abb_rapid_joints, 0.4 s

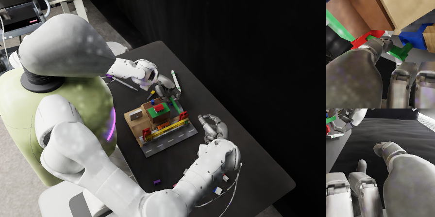R joints 60 -60 22 78 -27 33 -6, 491 -198 226, -16 98 -14, -77 -3 64, 26, tips -42 -75 199, -38 -108 198, -20 -74 103, 1 -77 96, 20 -84 87. L joints 43 -35 34 87 -93 15 -24, 492 30 81, -3 -61 -79, 98 15 -15, 10, tips -41 83 195, -39 101 195, -20 74 102, 0 76 96, 18 82 86. Camera 68 -598 1023, 30 52 -80, 86 -50 0
T_ROB_R: MoveAbsJ [59.5,-59.9,21.6,78.0,-27.2,33.3,-5.9], vmax, fine, tool0;
T_ROB_R: g_MoveTo 26.2;
T_ROB_R: Set_thumb [-41.5,-75.0,199.3];
T_ROB_R: Set_index [-37.7,-107.6,197.6];
T_ROB_R: Set_middle [-19.7,-74.3,102.9];
T_ROB_R: Set_ring [0.9,-77.1,96.3];
T_ROB_R: Set_little [20.2,-84.0,86.6];
T_ROB_L: MoveAbsJ [43.4,-34.8,33.6,87.3,-92.5,15.3,-23.7], vmax, fine, tool0;
T_ROB_L: g_MoveTo 10.4;
T_ROB_L: Set_thumb [-40.9,83.2,194.6];
T_ROB_L: Set_index [-39.5,101.4,194.6];
T_ROB_L: Set_middle [-19.6,73.8,101.7];
T_ROB_L: Set_ring [0.2,75.8,96.3];
T_ROB_L: Set_little [17.6,81.9,86.2];

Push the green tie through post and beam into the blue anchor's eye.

T_ROB_R: g_MoveTo 28.6;
T_ROB_R: Set_thumb [-41.3,-75.6,199.1];
T_ROB_R: Set_index [-37.5,-106.8,197.3];
T_ROB_L: MoveAbsJ [43.6,-33.9,33.3,86.8,-92.9,15.0,-24.1], vmax, fine, tool0;
T_ROB_L: g_MoveTo 0.0;
T_ROB_L: Set_thumb [-41.1,82.9,194.7];
T_ROB_L: Set_index [-39.5,101.6,194.7];
